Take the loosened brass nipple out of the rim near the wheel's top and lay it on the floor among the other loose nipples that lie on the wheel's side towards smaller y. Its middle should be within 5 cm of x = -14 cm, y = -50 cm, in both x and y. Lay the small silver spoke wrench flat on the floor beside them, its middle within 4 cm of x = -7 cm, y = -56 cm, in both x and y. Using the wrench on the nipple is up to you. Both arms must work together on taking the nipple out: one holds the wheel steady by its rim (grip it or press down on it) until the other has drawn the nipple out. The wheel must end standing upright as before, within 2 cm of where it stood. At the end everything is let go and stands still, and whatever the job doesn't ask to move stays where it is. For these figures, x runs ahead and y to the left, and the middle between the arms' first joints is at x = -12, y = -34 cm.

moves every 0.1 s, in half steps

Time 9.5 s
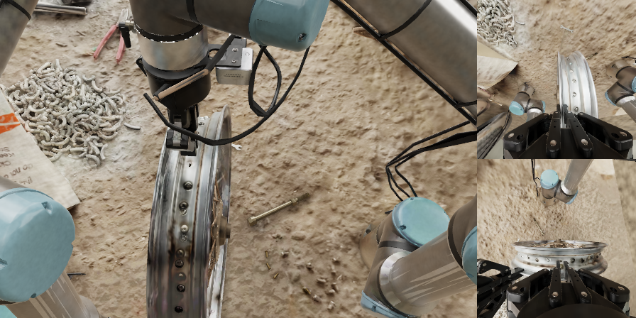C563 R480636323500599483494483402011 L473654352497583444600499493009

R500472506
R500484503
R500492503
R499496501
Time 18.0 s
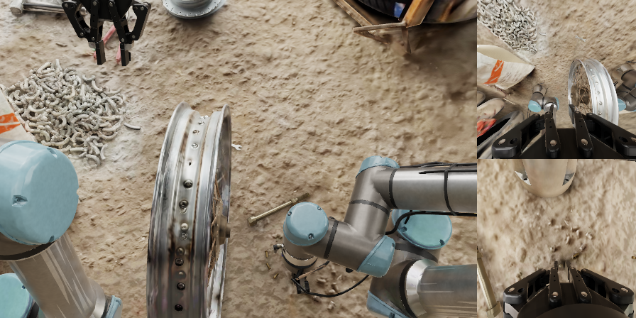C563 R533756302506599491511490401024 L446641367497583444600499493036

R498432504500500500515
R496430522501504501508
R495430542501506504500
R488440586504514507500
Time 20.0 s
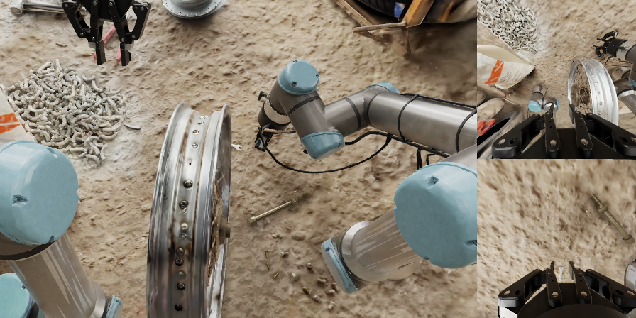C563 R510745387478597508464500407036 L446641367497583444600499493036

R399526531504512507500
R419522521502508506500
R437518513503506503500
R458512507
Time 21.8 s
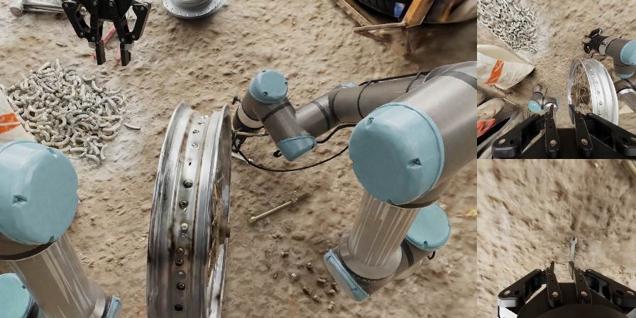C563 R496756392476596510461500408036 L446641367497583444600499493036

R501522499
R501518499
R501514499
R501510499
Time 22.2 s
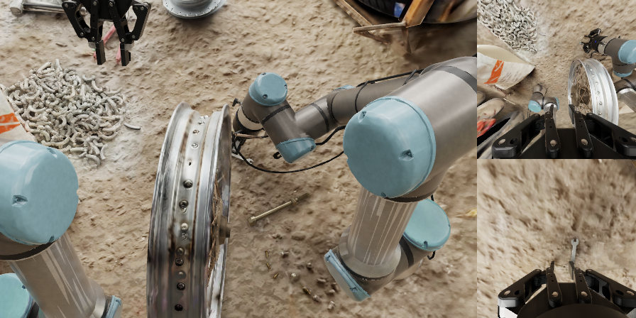C563 R496758392476596510461500408036 L446641367497583444600499493036

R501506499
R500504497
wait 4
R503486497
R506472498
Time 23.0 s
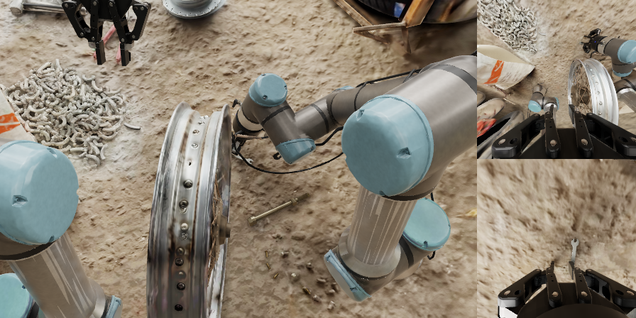C563 R496759392476597510461500408036 L446641367497583444600499493036

R513462488
R520458480501502499500
R531466459501504499500
R540478440501506499500
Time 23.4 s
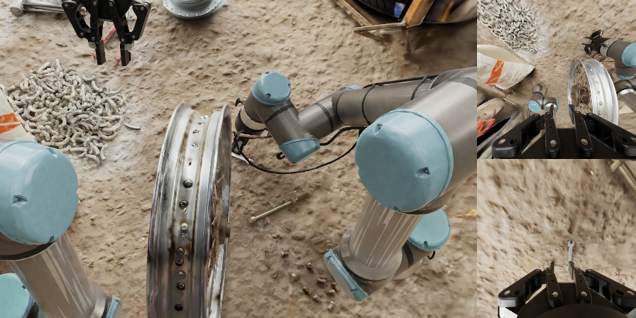C563 R498755389476597510460500408036 L446641367497583444600499493036

R542494436500506500500
R541506437500506500500
R530518455
R519526470
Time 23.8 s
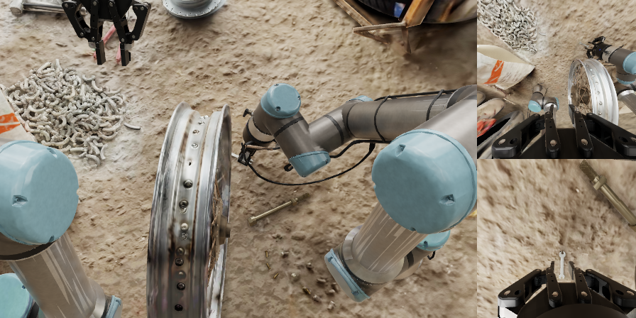C563 R503755382477597511458500409036 L446641367497583444600499493036

R511524485
R506522492
R503520497
R501518499
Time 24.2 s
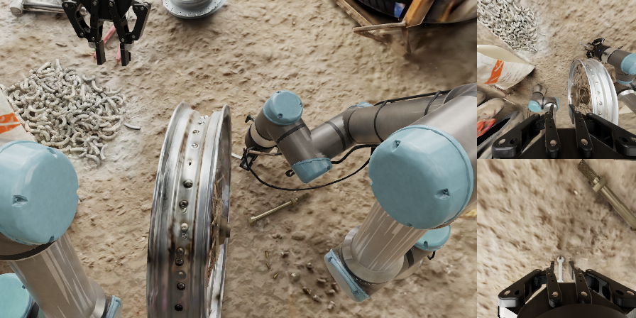C563 R503758380476597511458500409036 L446641367497583444600499493036

R500512500
R500508500
R500504500
hold
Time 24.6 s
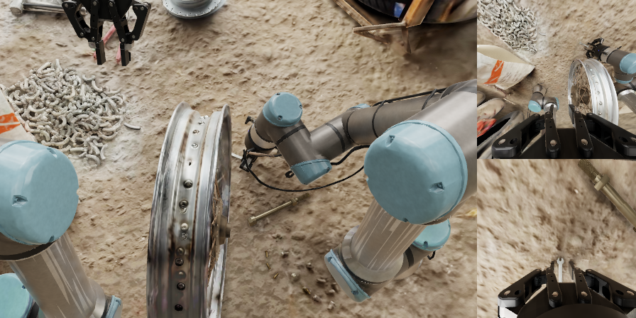C563 R503759380476597511458500409036 L446641367497583444600499493036

hold
hold
R501500501500500500464
R501500501500500500464
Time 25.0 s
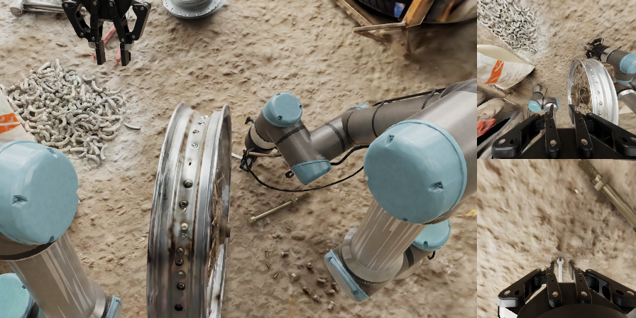C563 R503759380477597511458500409036 L446641367497583444600499493036

R501500501500500500464
hold
R500500500500500500472
R500500500500500500485
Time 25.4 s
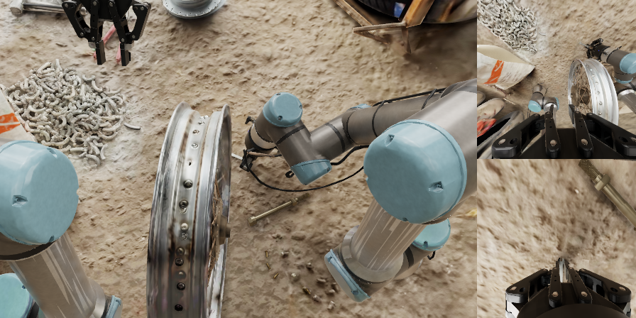C563 R504759380477597511458500409014 L446641367497583444600499493036

R500500500500500500485
R500500500500500500485
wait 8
R510486499
R517472498
R533452495500496500490
R546434491500492500490
R555432483500478500490
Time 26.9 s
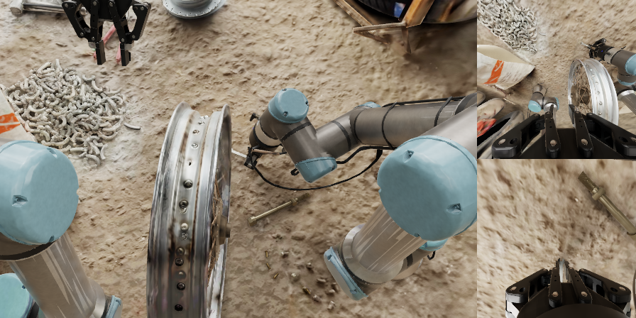C563 R507754380477597511459500409014 L446641367497583444600499493036

R561434475500466500490
R566442463500444500490
R569448455500428500490
R571456448500414500490
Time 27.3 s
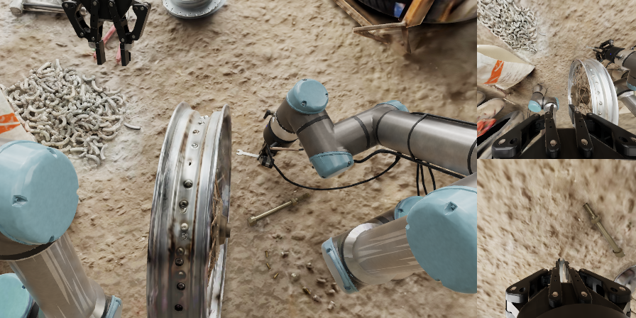C563 R515747376475597505478500402014 L446641367497583444600499493036

R571462442500406500490
R569468436501402501490
R565474432501398501490
R561478427500398503490
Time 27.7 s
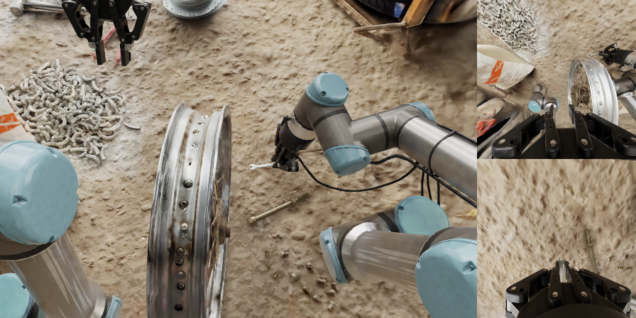C563 R523743369475597495519500402014 L446641367497583444600499493036

R558482424499396501490
R553486421499396501490
R550488421500396500490
R546490419500396500490
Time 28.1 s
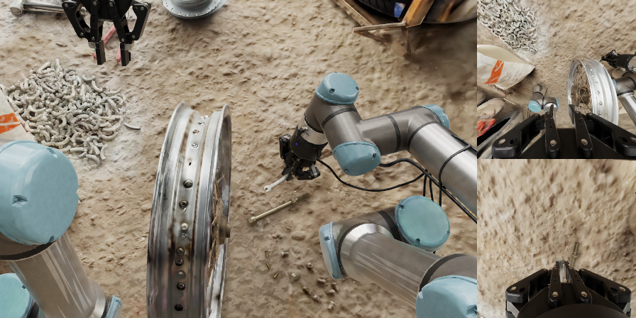C563 R530742359480597485559500419014 L446641367497583444600499493036

R543492419500396500490
R542494417500396500490
R539496417500396500490
R536498417500396500490
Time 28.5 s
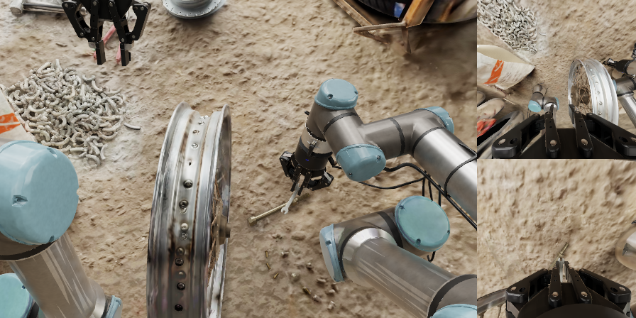C563 R535741349488597477587499451014 L446641367497583444600499493036

R536502417500398500490
R533506420500404500490
R531510424500412500490
R530516431500424500490
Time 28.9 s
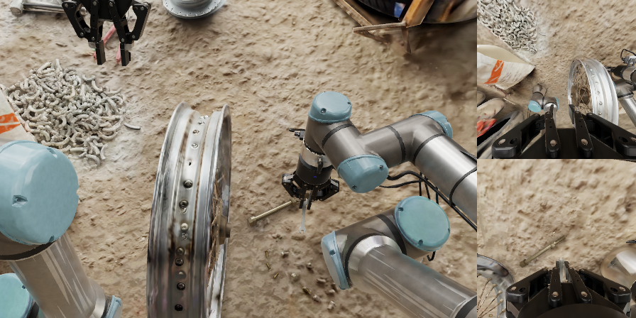C563 R539742340498597475599499490014 L446641367497583444600499493036

R525520438500432500490
R522528446500448500490
R518538454500458500490
R513552464500472500490
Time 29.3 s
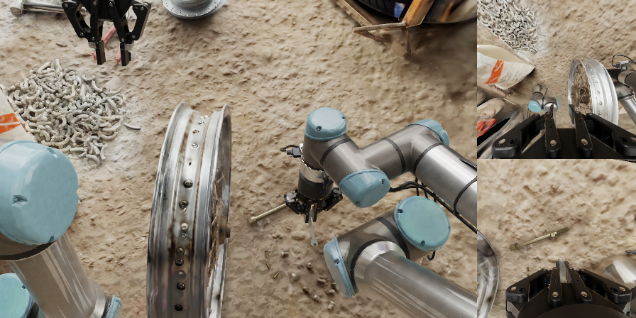C563 R542745333504597475599499514014 L446641367497583444600499493036

R509564471500484500490
R506564479500492500490
R504562486
R502550490
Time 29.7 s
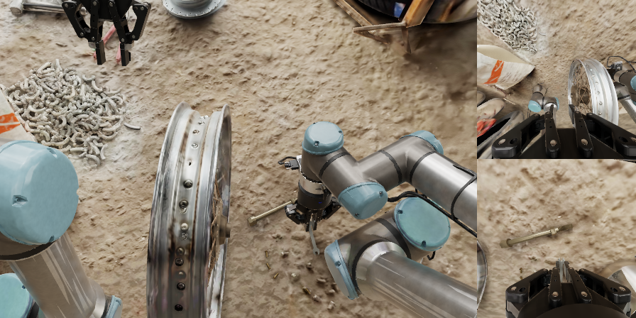C563 R543752330505597475598499519014 L446641367497583444600499493036

R502538496
R500528497
R501522499
R501514499
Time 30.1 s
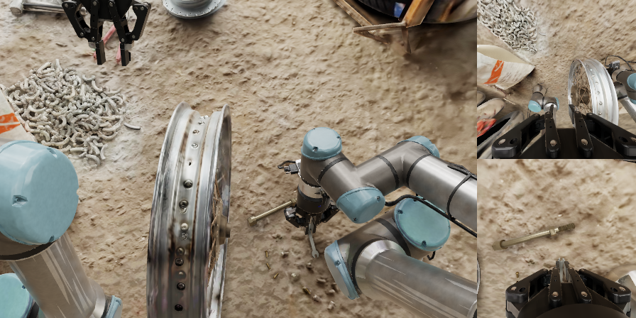C563 R543756330505597475598499519014 L446641367497583444600499493036

R500510500
R500506500
hold
hold
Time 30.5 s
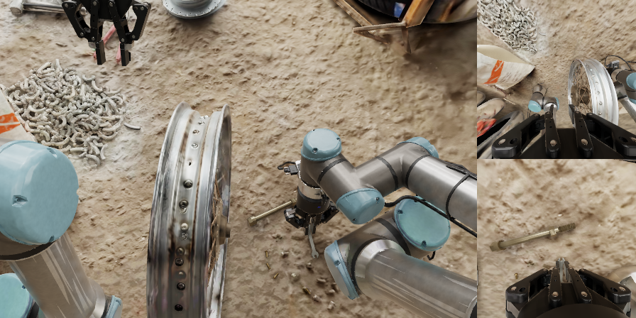C563 R543757330505597475598499519014 L446641367497583444600499493036

hold
hold
R500500500500500500514
R500498500500500500514
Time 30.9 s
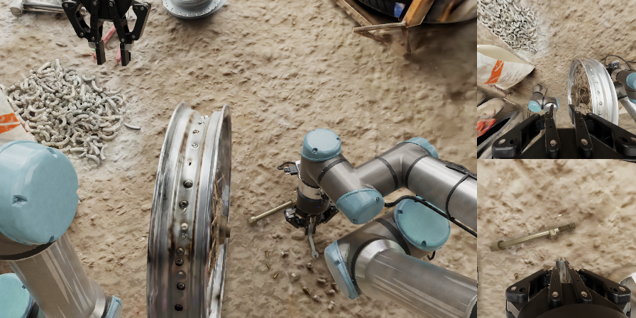C563 R543757330505597475598499519014 L446641367497583444600499493036

R500498500500500500514
R500498500500500500514
R500498500500500500513
hold
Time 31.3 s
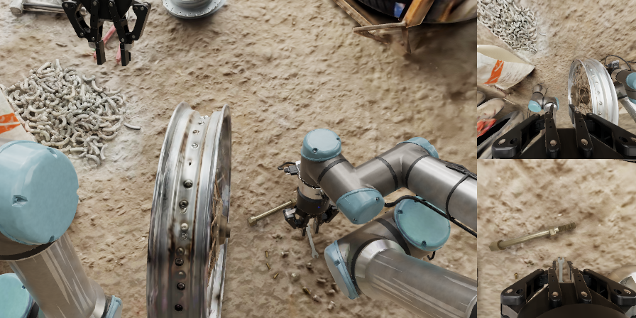C563 R543757330506597475598499519028 L446641367497583444600499493036

R498484504
R497470508
R495440518
R494414527
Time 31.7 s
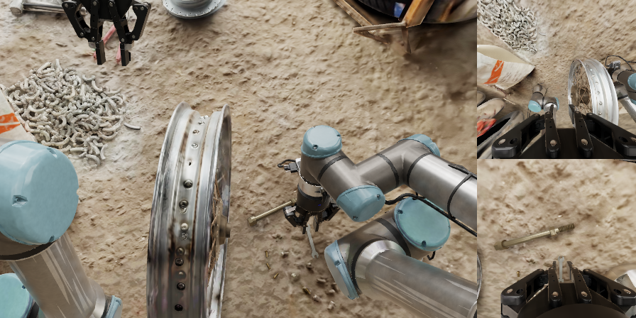C563 R543754331505597475598499519028 L446641367497583444600499493036

R494396532
R494384535
R495392531
R495402528
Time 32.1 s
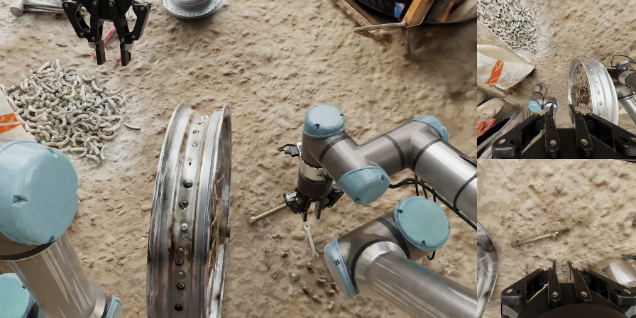C563 R542741334505597475598499519028 L446641367497583444600499493036

R497424521
R496442517
R499462511
R498476507
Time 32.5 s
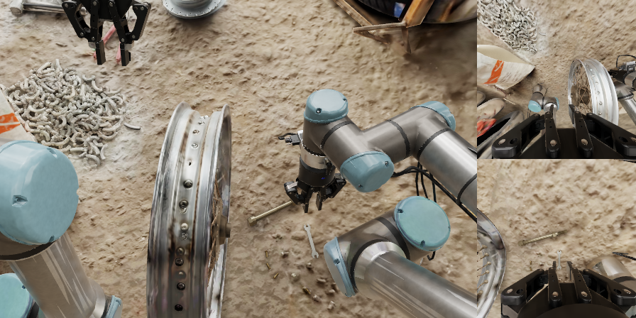C563 R542733337505597475598499519028 L446641367497583444600499493036

R498488504
R500494503
hold
hold
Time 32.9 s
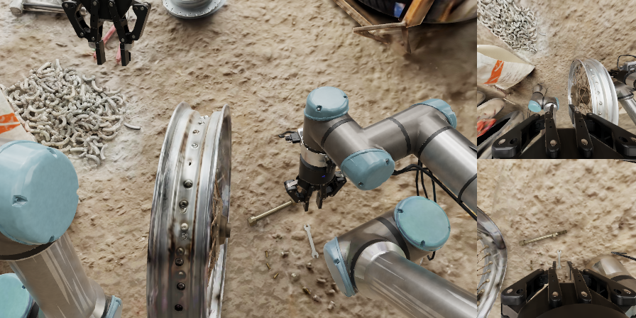C563 R542732337505597475598499519028 L446641367497583444600499493036

hold
hold
hold
hold
